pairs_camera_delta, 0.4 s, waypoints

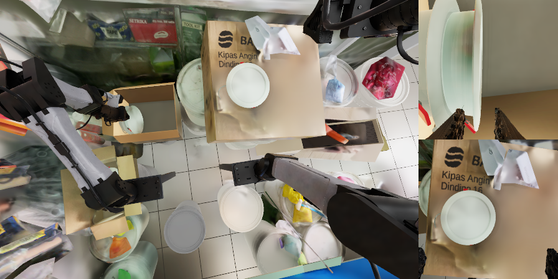R 224 -208 280, -10 -40 91, 99 -13 6, 94. L -441 -117 819, 10 5 99, 99 -11 -9, 26. Camera 568, 8 -16 -98

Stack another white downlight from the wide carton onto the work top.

R: position x=+0 y=+0 z=+0 rotation rx=+0.1 ry=+0.0 rz=+0.0 | L: position x=+0 y=-3 z=+19 rotation rx=+0.4 ry=+0.1 rz=+0.5 grip=+1
